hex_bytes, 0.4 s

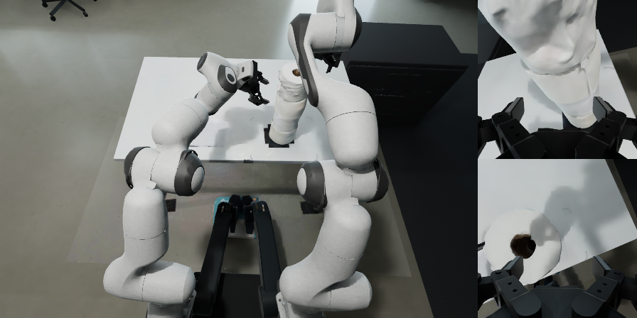R 295 628 805, 10 97 24, 92 0 -39, 85. L 140 801 852, 78 60 18, -2 30 -95, 85. Camera 1096, 2 84 54, 100 -2 0

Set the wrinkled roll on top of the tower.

7FF80780380080080000080480380480B7F57FD003
